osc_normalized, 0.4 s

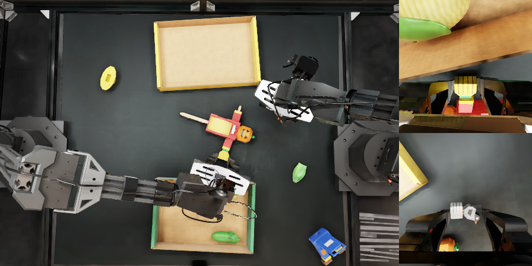R 130 -207 48, 5 -7 -100, -45 -89 4, 50. L -10 -63 18, 36 -12 -92, 31 95 0, 28. Camera 1 3 847, 7 0 -100, 1 -100 0

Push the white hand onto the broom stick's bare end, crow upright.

[0.117, 0.290, -0.020, -0.014, 0.006, 0.180, -0.08, 0.000, 0.000, 0.000, 0.000, 0.000, 0.000, 0.46]
